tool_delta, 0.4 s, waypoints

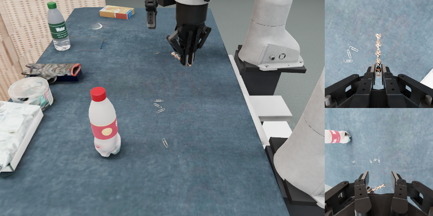R -29 274 702, 0 87 -49, 3 49 87, 42. L 70 341 616, 0 100 1, 83 0 56, 11. Camera 468, 0 64 77, 100 0 0

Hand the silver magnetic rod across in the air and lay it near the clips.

R504464521509500497500 L507468466464509436489
